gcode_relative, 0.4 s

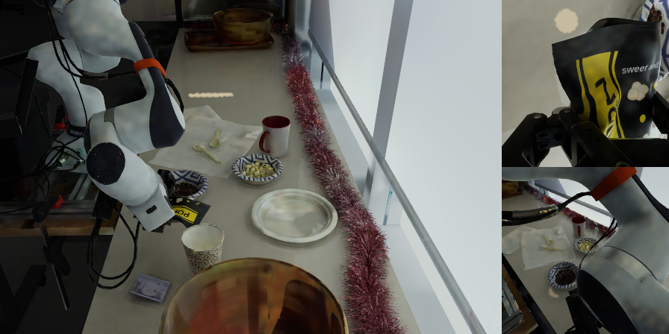R 294 -411 79, 16 62 -77, 22 73 64, 64. Camera 463 -1282 738, 2 85 -53, 100 -3 0

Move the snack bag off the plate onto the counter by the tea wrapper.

G91 G1 X-16.0 Y-8.3 Z-30.7 A1.0 B-0.1 C1.1 S54.4
